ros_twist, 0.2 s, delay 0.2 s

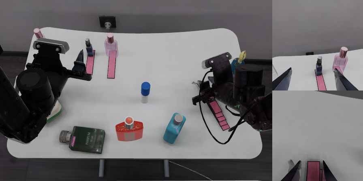R 355 -220 43, 70 30 -65, 39 -92 0, 32. L 398 171 136, 96 -21 -17, -21 -98 1, 65. Camera -5 -5 691, 45 -1 -89, 0 -100 1

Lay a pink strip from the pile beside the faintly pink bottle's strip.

right_twist: {linear: {x: 0.000, y: 0.000, z: 0.000}, angular: {x: 0.00, y: 0.00, z: 0.00}}
right_gripper: {position: 0.033}
left_twist: {linear: {x: 0.000, y: 0.000, z: 0.000}, angular: {x: 0.00, y: 0.00, z: 0.00}}
left_gripper: {position: 0.065}
